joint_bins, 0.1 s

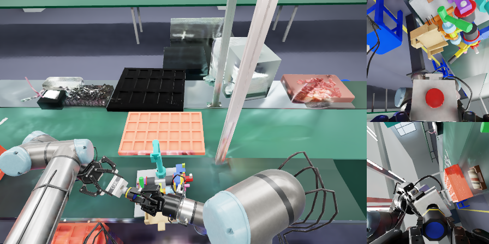R joints 120 -66 141 -261 -41 -65, 214 201 288, 20 98 7, -32 13 -94, 37. L joints 100 -108 119 -62 -142 -213, 238 270 301, -24 -84 -49, 91 -36 18, 61. Camera -59 10 974, 68 4 -73, 5 -100 0

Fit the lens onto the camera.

129 128 127 129 127 128 0 128 128 128 128 128 128 60
